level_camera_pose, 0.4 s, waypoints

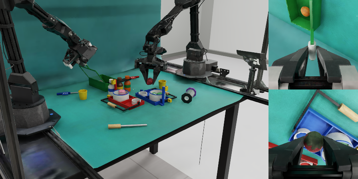R 78 389 1171, -1 100 -1, 94 1 -35, 27. L -248 312 1208, 18 78 60, -58 57 -58, 11. Camera 463, 0 35 94, 100 0 0
R519597543499600499594501465027 L438578552518578560442557442011

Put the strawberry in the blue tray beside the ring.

R520598543499600500594500466021 L438578552518578560442557442000
